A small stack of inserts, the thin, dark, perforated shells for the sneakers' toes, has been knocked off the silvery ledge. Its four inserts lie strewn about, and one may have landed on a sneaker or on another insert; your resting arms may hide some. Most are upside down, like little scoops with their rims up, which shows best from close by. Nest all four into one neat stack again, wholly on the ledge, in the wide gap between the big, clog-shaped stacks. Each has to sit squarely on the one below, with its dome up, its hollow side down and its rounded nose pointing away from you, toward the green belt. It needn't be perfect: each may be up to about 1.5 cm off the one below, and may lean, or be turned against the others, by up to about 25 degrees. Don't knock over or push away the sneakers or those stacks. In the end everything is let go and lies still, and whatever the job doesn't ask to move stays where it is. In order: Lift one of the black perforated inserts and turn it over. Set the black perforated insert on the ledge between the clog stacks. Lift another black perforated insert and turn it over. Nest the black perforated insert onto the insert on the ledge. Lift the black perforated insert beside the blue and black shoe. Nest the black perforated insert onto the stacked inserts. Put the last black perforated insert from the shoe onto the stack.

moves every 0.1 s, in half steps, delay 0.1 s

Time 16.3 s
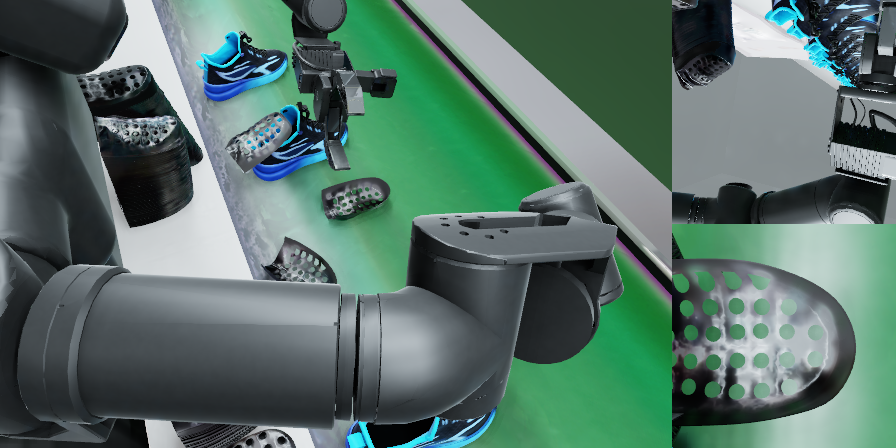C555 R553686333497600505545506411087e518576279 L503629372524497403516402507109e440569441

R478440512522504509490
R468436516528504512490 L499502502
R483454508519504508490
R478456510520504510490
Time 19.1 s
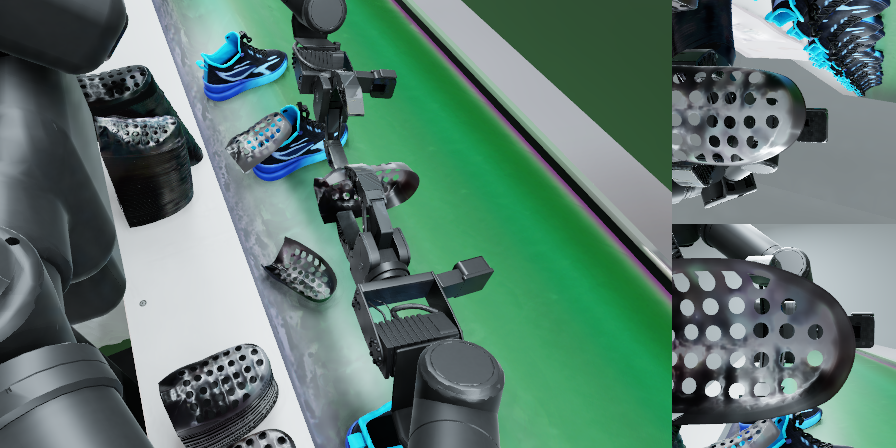C555 R499629358470507595487598489087e500580227 L503630372524497403516402507109e440569440

R488496511503500503490
R488496511503500503490
R491496510
R491498510504500501490
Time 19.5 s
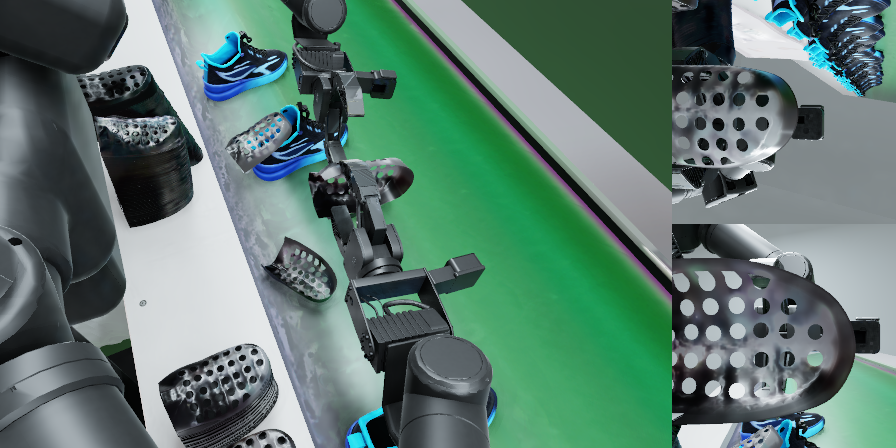C555 R497628359471505596485598491087e501581228 L503630372524497403516402507109e440569440

R491498510
R491498508501500502490
R494498505
R495500503
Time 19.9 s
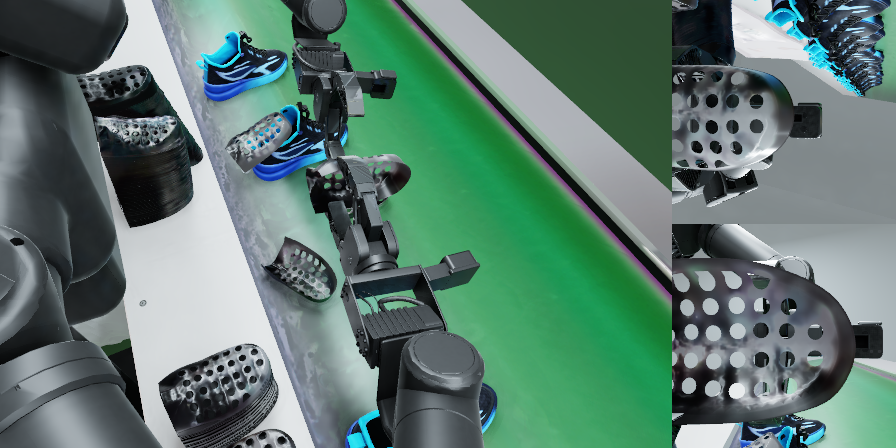C555 R496628361471503596484598493087e501581229 L503630372524497403516402507109e440569440

R496500501
R496498501
hold
hold
hold
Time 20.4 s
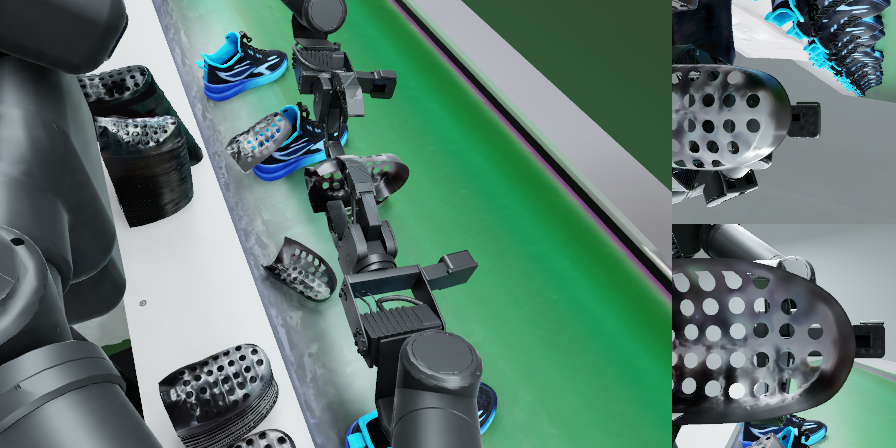C555 R496628361471502596484598493087e501582229 L503630372524497403516402507109e440569440

hold
L504500485
L509500469
L511498455499502498500
L513498450
L512498445
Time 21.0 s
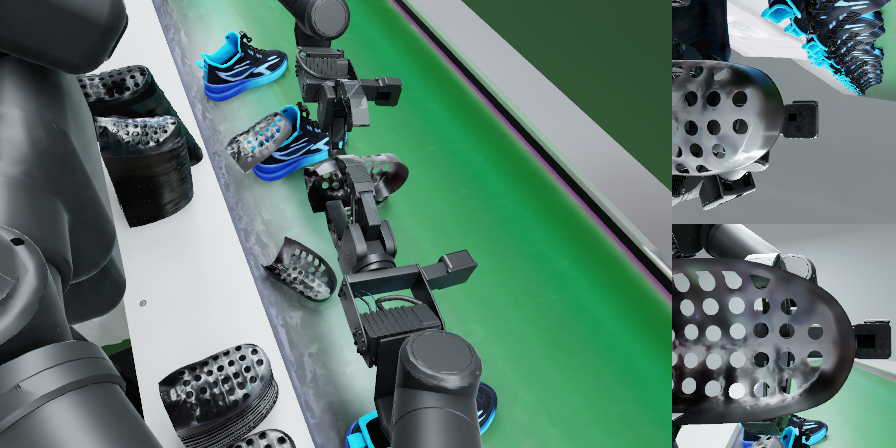C555 R496628361471502596484598493087e501582229 L505630365524497403515401507109e442570439

L509498446
L508498459
L505498468
L503498484500500500460
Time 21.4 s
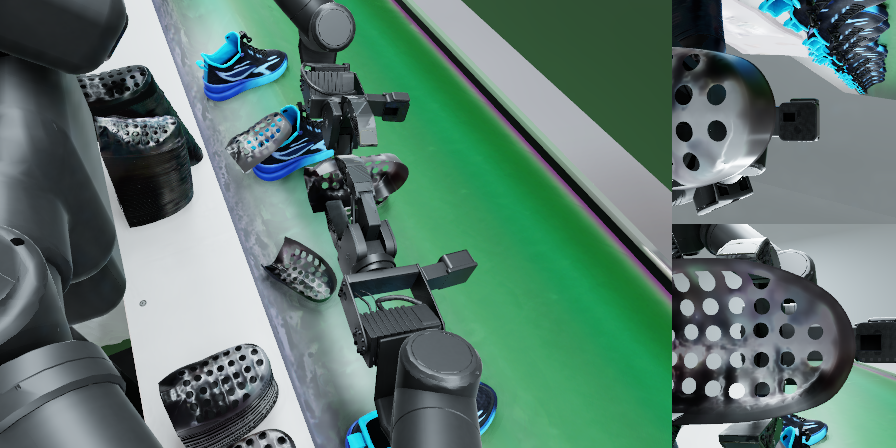C555 R496628361471502596484598493087e501582229 L508630356523497403515401507109e445570437

L500498494500500500460
L502500501500500500460
L501500502500500500471
L499500502500500500474
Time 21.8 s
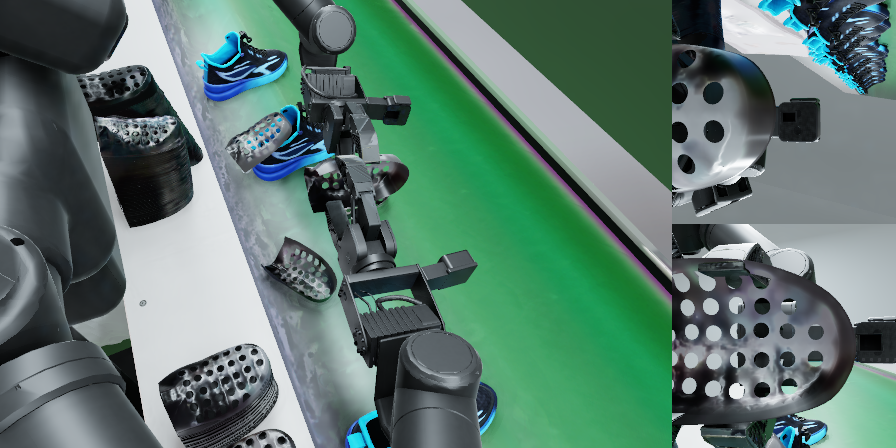C555 R496628361471503596484598493087e501582229 L508630354523497403515401507087e446570436

L499500502500500500474
L499500502500500500474
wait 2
R500500500500500500521
R500500500500500500521
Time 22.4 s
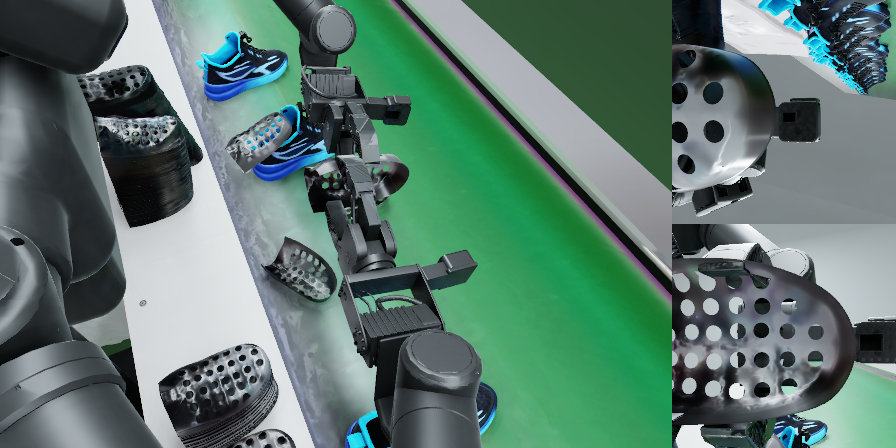C555 R496628361471503596484598493088e501582229 L508630354523497403515401507087e446570436

R500500500500500500519
R500500500500500500509
hold
hold
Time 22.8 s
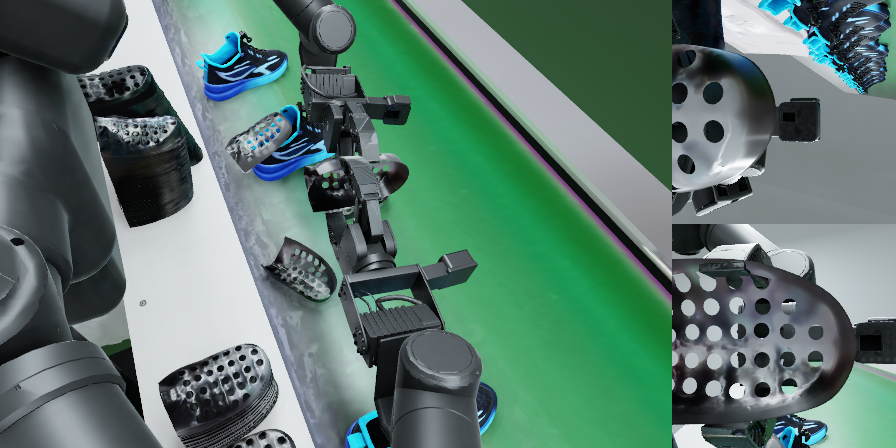C555 R496628361471502596484598493108e501581229 L508630354523497403515401507087e445570437

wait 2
R502500494 L496500515
R503500490 L493500529
R507502483 L478514533508498502490
R508502479 L461528526515500504490
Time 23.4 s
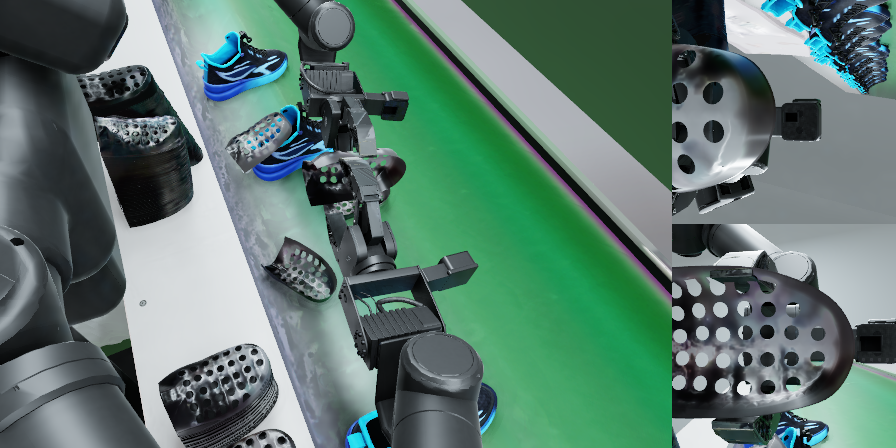C555 R496628360471502596484598493108e501581228 L506630358523498403516401506087e444569438

R511502476 L449534510521502506490
R511502476 L447536495523502507490
R511502478 L446536486524502509490
R509502478 L446538484528502510490
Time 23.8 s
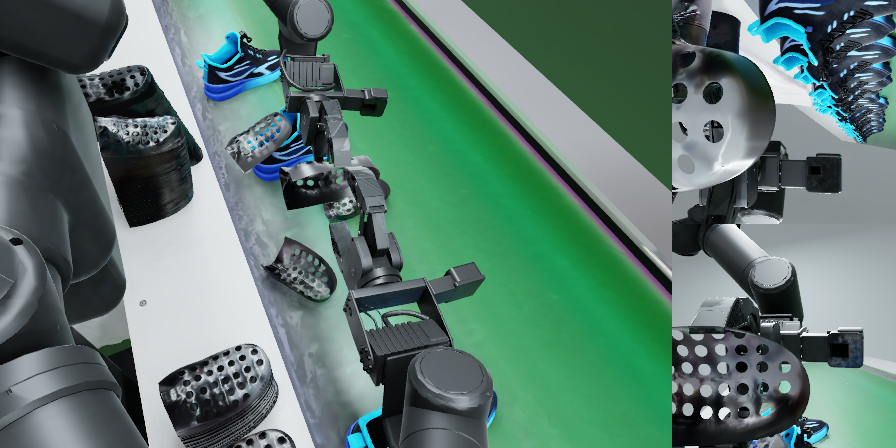C555 R497628356471502596484598493108e499580226 L496638359522515403520403490087e437565442

R509502476 L446534484528502510490e466472515
R511502476 L447534482530502511490e469474512
R511502478 L447536480530502511490
R509502478 L447534480532504511490
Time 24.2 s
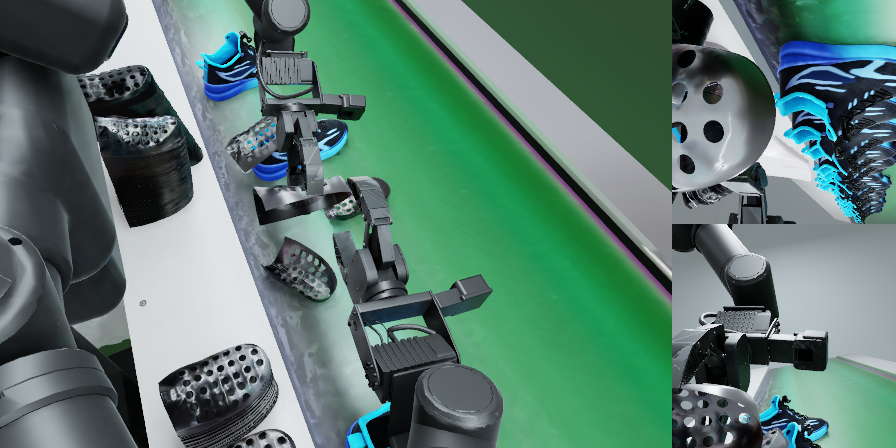C555 R499627351471502596484598493108e497579224 L485647356518538409528410468087e432559444

R509504476 L447538482534504512490
R509502476 L448538479534504512490
R511502478 L446538478534504512490
R511502478 L444538477534504512490e511484491
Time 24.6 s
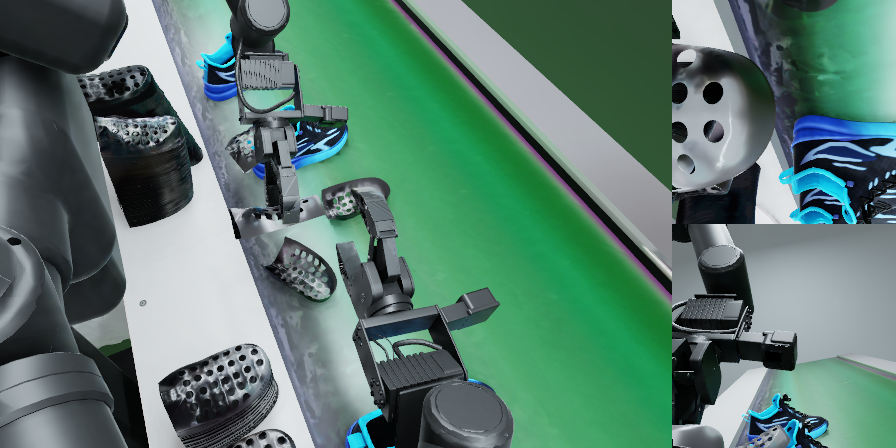C555 R500627347471502596484598493108e495579222 L475656353512561422534424445087e432553443

R509502476 L446538478534504512490e516494488
R509502476 L447536474532504511490
R509502478 L445540474533504514490
R509502478 L443542473533504514490
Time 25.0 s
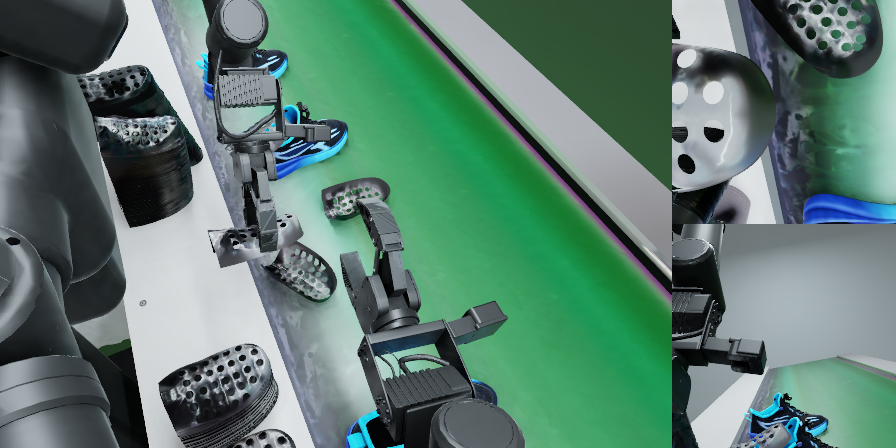C555 R501627343471502596484598493108e493578220 L465665350505580441539444427087e437551440

R509502476 L445542474532506511490e545544480
R511502476 L443542473532506513490e542566483
R511502478 L447542468528502512490
R511502478 L447542468528504512490
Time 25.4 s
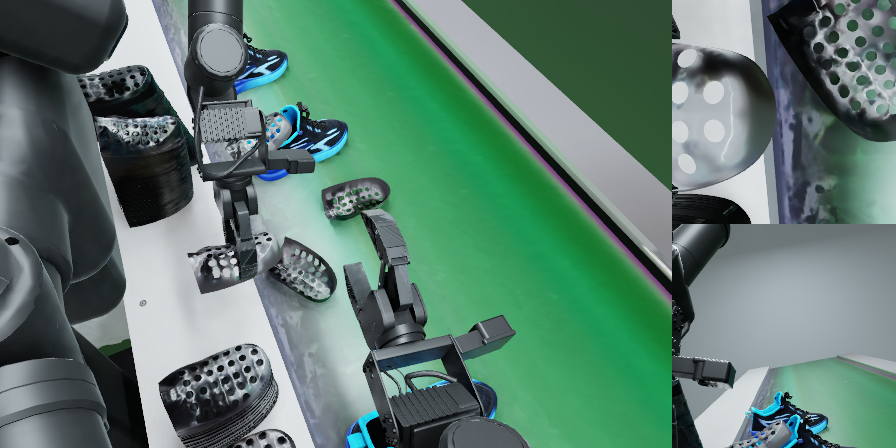C555 R502627338471502596484598493108e492577218 L455675347496593463542468415087e447559434

R509502476 L446546472526506512490e554580451
R509502478 L453544474522504511490e539592459
R508500486 L465528477512502508490
R507500490 L476524483509502505490
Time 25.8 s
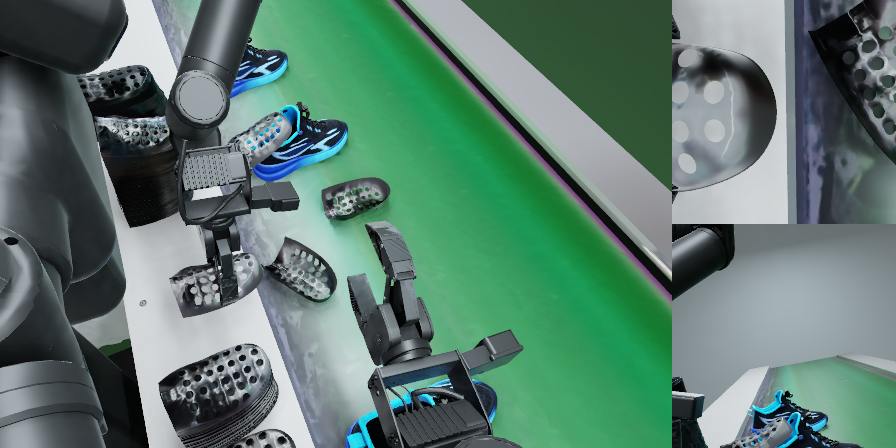C555 R504627334471502596484598493108e490577217 L446684343489598481541487410087e457572424

R505500489 L480528490511500505490e504562485
R506500487 L478526489511500505490e496570493
R505500489 L481522488507500504490
R504500493 L486516490
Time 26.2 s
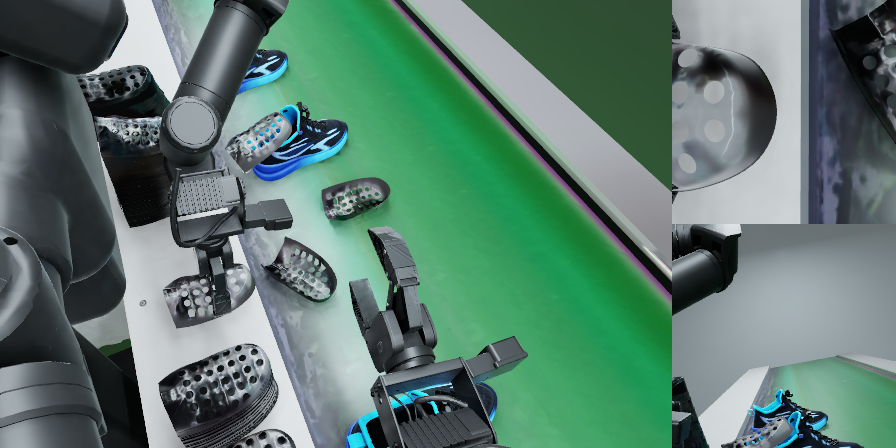C555 R504627332471502596484598493108e490576216 L443689342486598489541496409087e459583421

R504502495 L493512494504500501490e487542502
R504502495 L494514498e480548511
R504500495 L492512493501498504490
R504500495 L493510496
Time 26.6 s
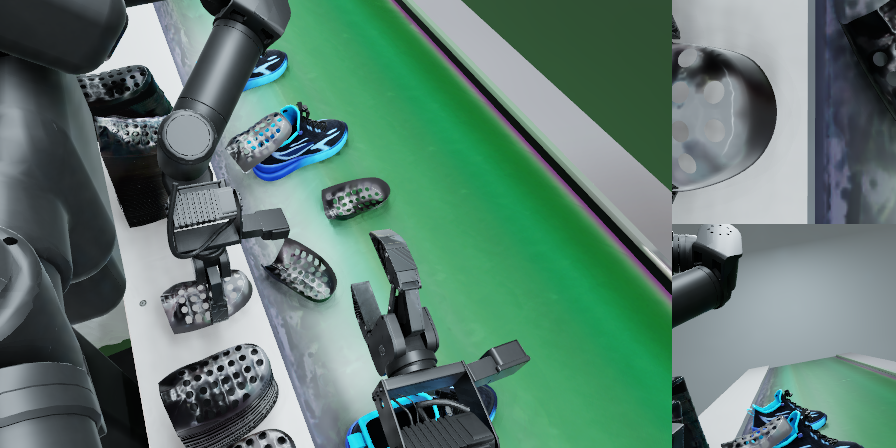C555 R505627331471502596484598493108e489576216 L441692341485599492540498408087e457590420

R504500495 L497508497502500501490e481536507
R504502495 L495510496e474544509
R504502495 L491510495
R503500497 L495504496
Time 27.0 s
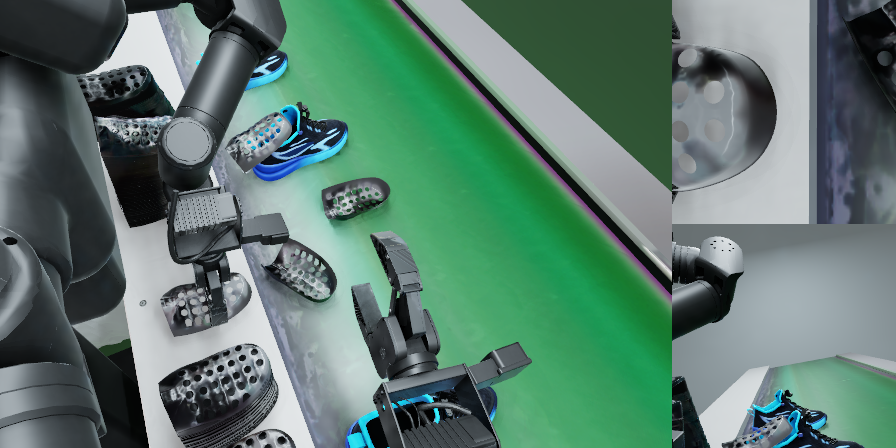C555 R505627331471502596484598493108e489576216 L441694340485599493540500408087e455595421

Le494512500
Le494510500
hold
hold
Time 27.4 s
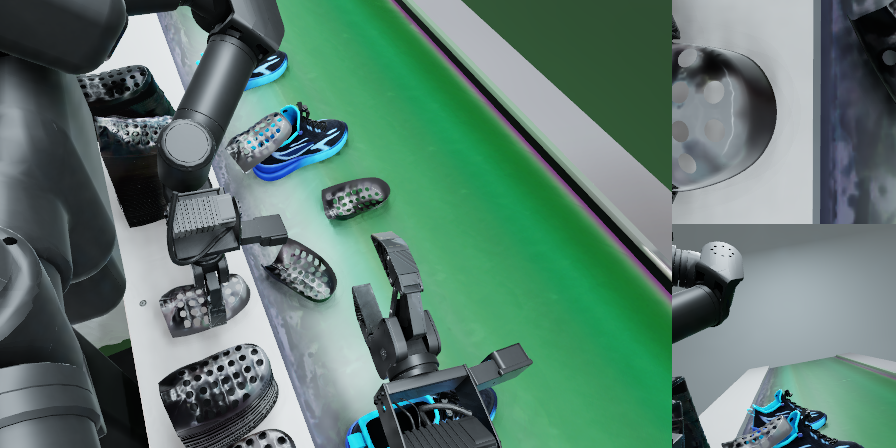C555 R505627330471502596484598493108e489576216 L440694340484598493540500408087e453597421

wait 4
L498510499
L497522497501500502490
L494530498
L494532498e481534501
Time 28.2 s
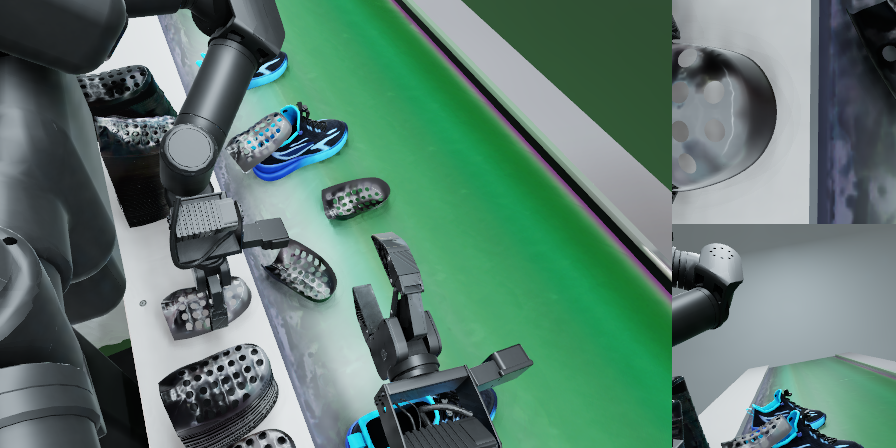C555 R505627330471502596484598493108e489576216 L441697340484598493541500409087e453598421

L496526501e478532504
L494518500
L500508500500500500522
L500504500500500500522
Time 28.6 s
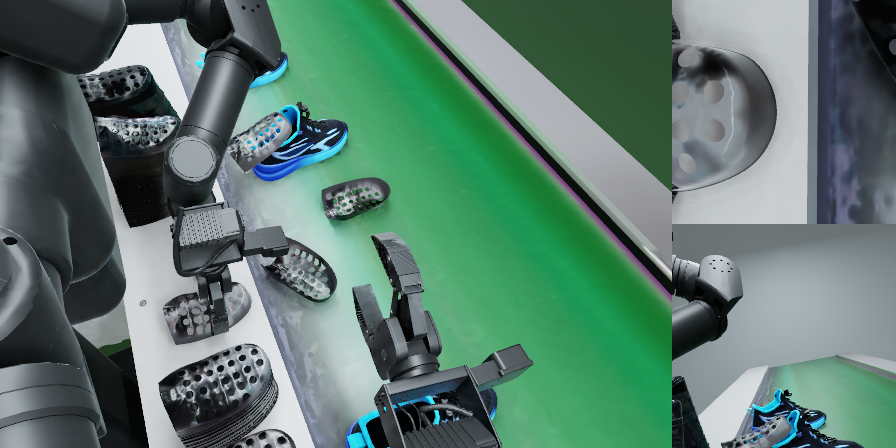C555 R505627330471502596484598493108e489576216 L440701340483598493540501409087e451603421

L498502499500500500520
L498500499500500500510
hold
hold
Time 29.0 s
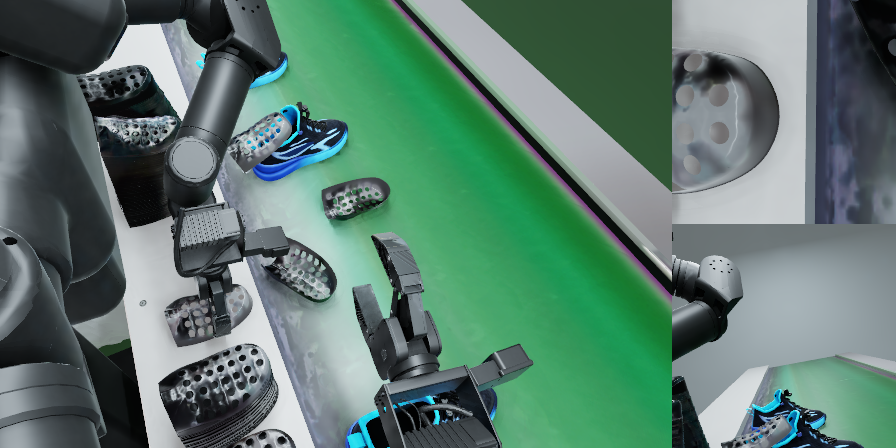C555 R505627330471502596484598493108e489576216 L440701340483598493541501409109e451603421

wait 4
L504480501
L507460504
L521434508499508496500
L528420512499516496500e500454527
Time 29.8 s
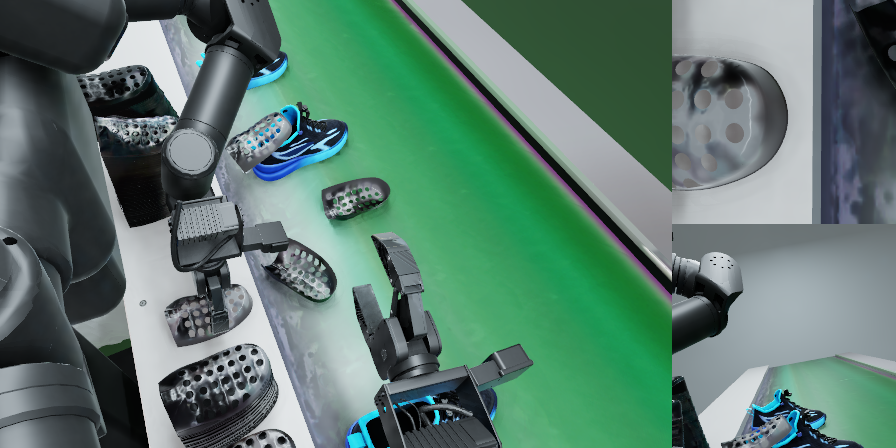C555 R505627330471502596484598493108e489576216 L440696340483598494539501408109e451600422

L536428519498524493500e500446529
L541442524498528493500
L545450532500532492500
L551454534501534490500
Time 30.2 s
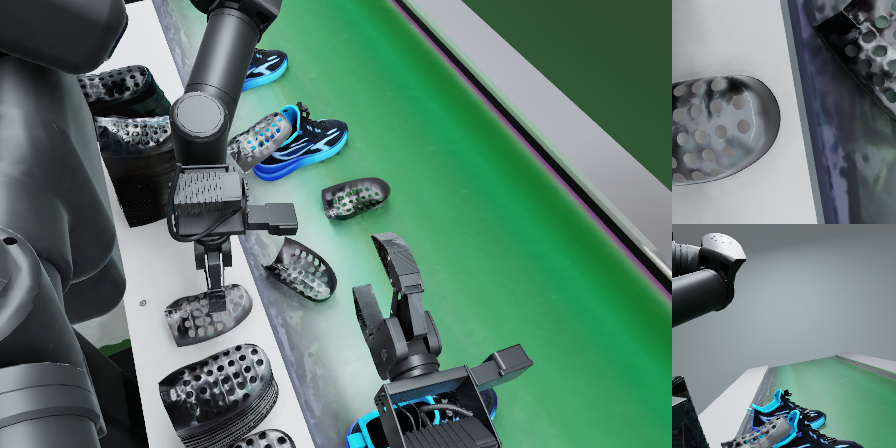C555 R505627330471502596484598493108e489576216 L445683344485599496520499402109e452589427

L551462538500534492500
L554466537498534491500
L555470539501534490500
L555472539501534490500
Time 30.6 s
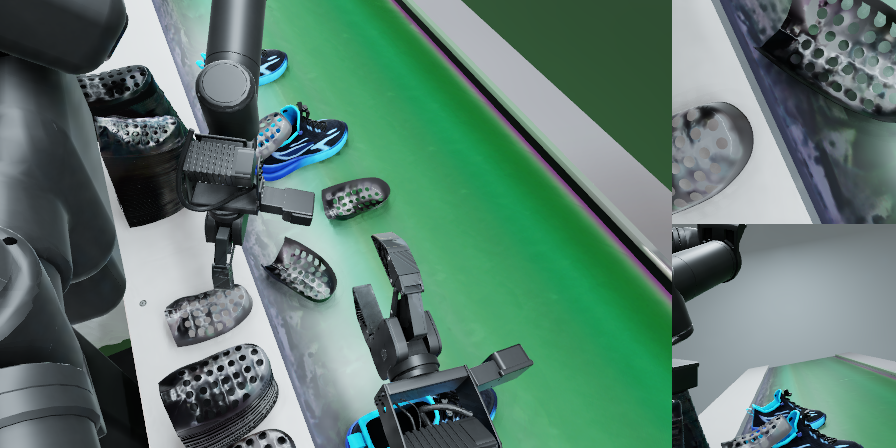C555 R505627330471502596484598493108e489576216 L454675351489599498494498400109e452577430

L555476539498534491500
L559480542500534492500
L560490545500534492500
L557498542500530492500
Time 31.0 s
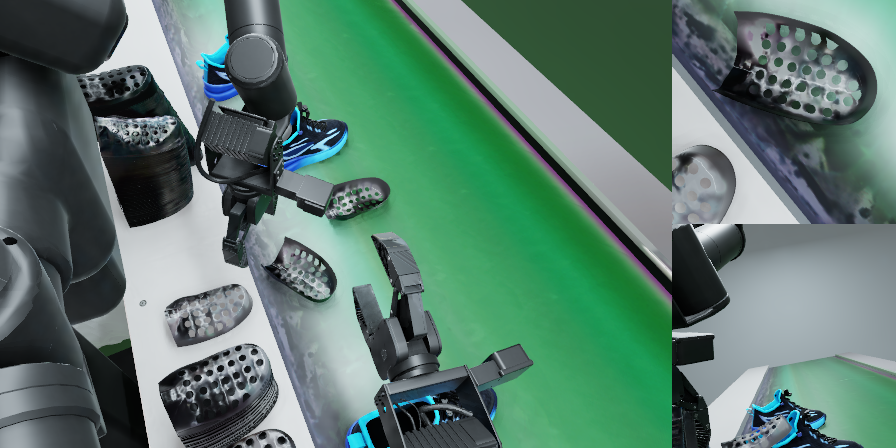C555 R505627330471502596484598493108e489576216 L463672359494600500467498406109e452568430

L538498528502518494500
L527510516499514496500
L521520512499516496500
L517520513501512498500
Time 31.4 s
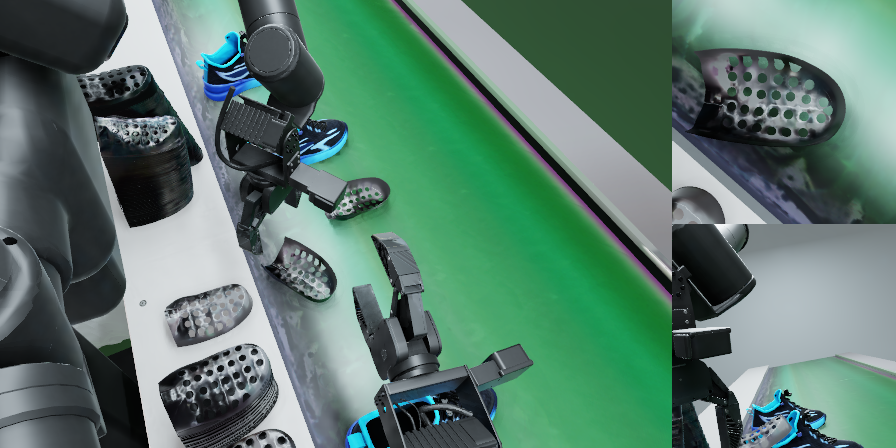C555 R505627330471502596484598493108e489576216 L470673364498600500453499412109e452566430

L511518512500510500500
L510514509501506498500
L505512506500504500500
L499512502500504500500
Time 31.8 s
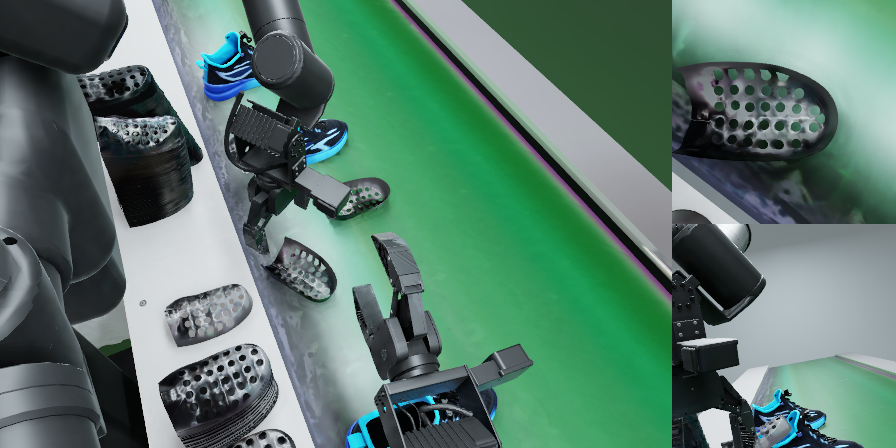C555 R505627330471502596484598493108e489576216 L473676366500600500447500415109e453567429

L501512502
L500512500500504500500
L502512501
L499510502
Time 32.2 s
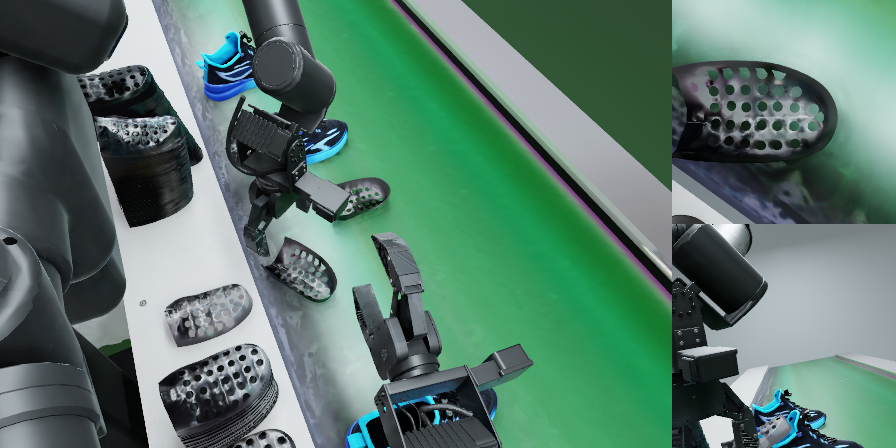C555 R505627330471502596484598493108e489576216 L473679366500600500445500416109e453569429

L499508502500502500500
L499504502
hold
hold
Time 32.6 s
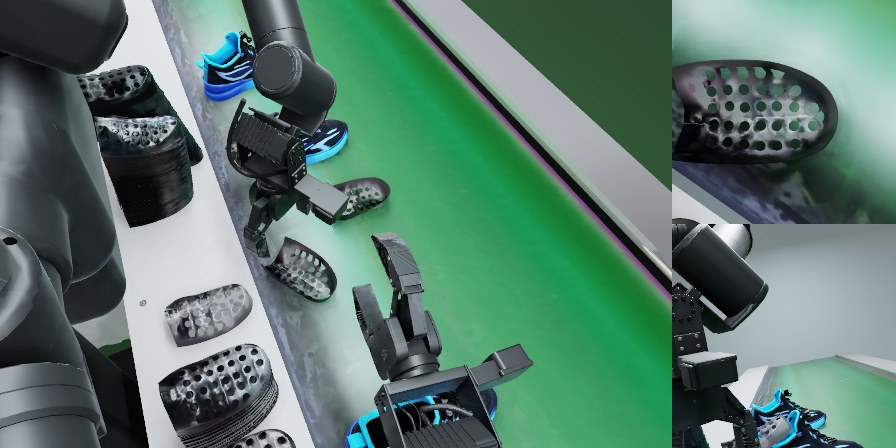C555 R505627330471502596484598493108e489576216 L473680367500600500444501417109e454570429

hold
R499500502 L498518501
R499498504501498498500 L498534501
R497500512 L494548498
R497502518503498497500 L494554498
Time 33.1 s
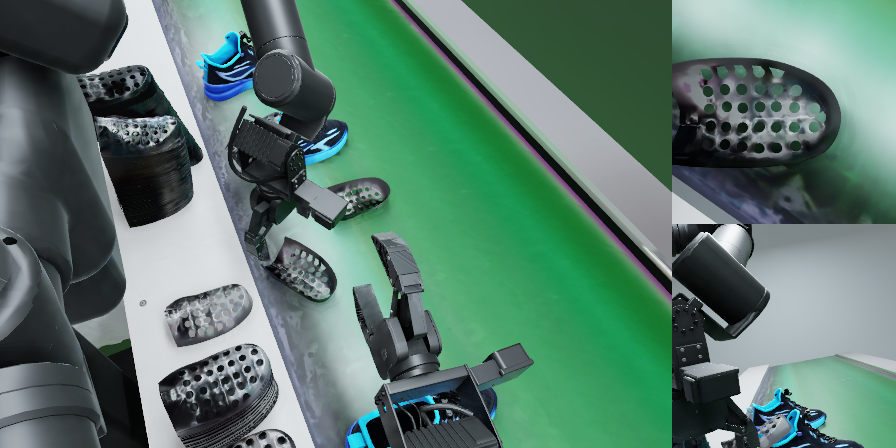C555 R505627331471503596485599493108e490576216 L473684367501600500444501417109e454572428

R496504520503496497500 L492556500499500504500
R492508519503494497500 L492558500
R497508518501496496500 L496558499
R497508518501498496500 L494558498
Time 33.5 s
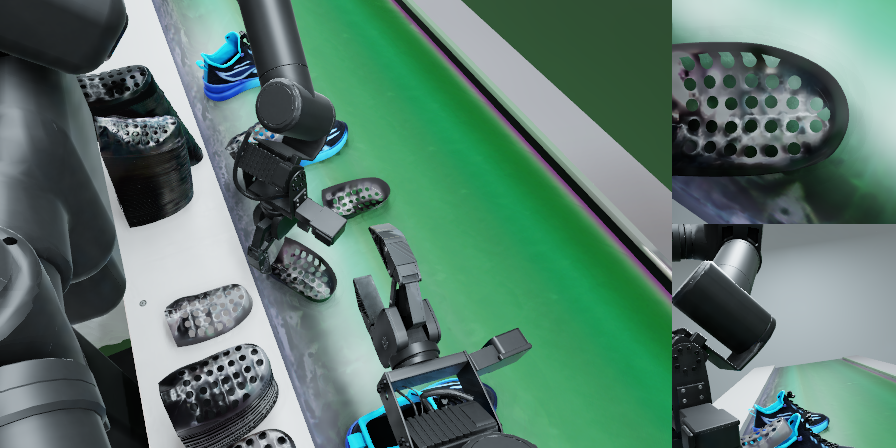C555 R505628334468502595488599494108e492577219 L472696367499600500444500417109e455579426

R496508520502496494500 L496544499
R492506519502494494500 L498532499
R494506519503496497500 L500516500500500500460
R497506518503496497500 L500504500500500500460
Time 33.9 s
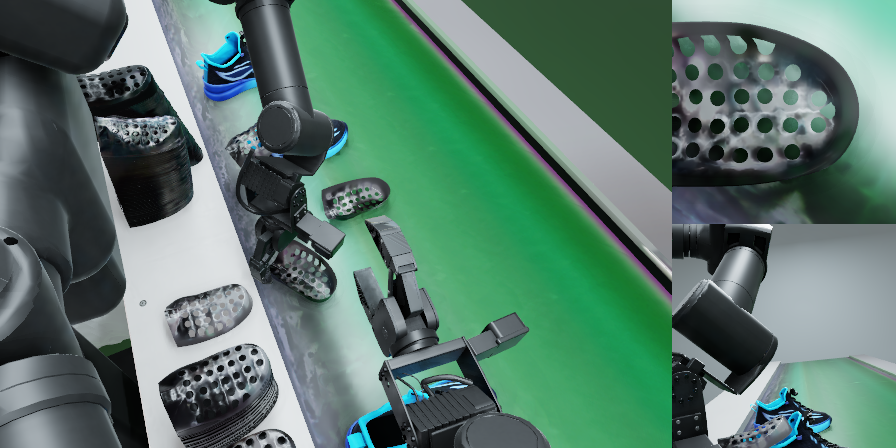C555 R504629338466502594492600495108e495578221 L472704367499600500444499417107e456585424

R495508517502496494500 L502500499500500500460e493512504
R497508518502496494500 L502500499500500500470e492512506
R494506519504494495500 L501480498498498499474
R494506519504494495500 L500458500500498500474
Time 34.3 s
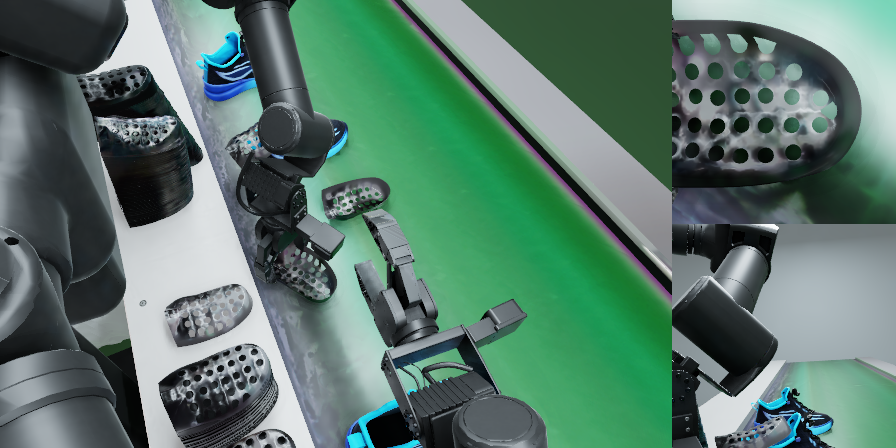C555 R504630341464502593496600497108e497579224 L471704367499600500443499418087e455586425

R495506517502496494500 L506438502496498499474
R496508515501496496500 L509426498490496497490
R496506513 L508440502492496498490
R496506513501496496500 L508448500482494497490
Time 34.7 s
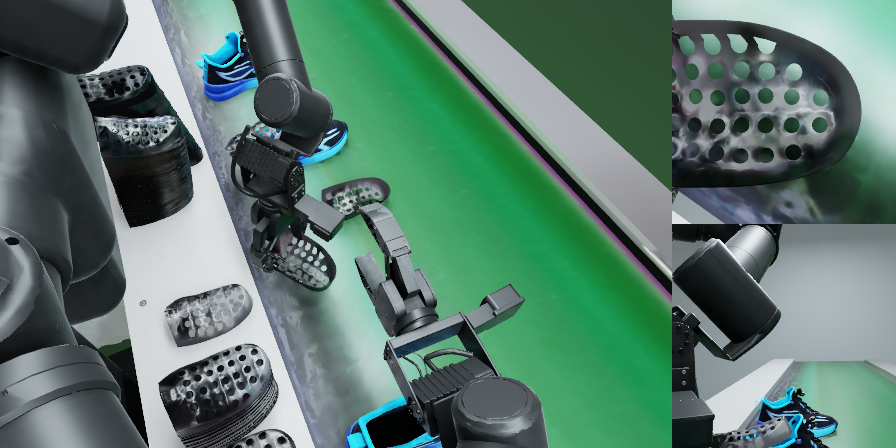C555 R503631344461502592499600498108e500579226 L471692367499600496445496416087e451579430

R496506515504496495500 L506448500470488497490
R496506520504496493500 L510448509466484494490
R494508519502496494500 L508450507466484494490
R494506519502494494500 L507454506466484494490
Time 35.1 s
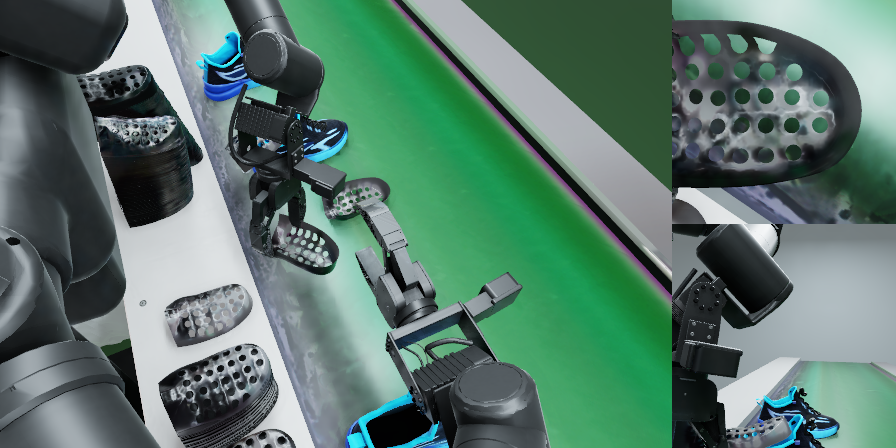C555 R503632347458502591504600500108e502580229 L471683366502597475452479415087e439576441

R495506517504494495500 L510456507468486495490
R496506520504496495500 L508458509468484495490
R494508519502496494500 L510460509468484495490
R492506519502494494500 L507462510466484496490
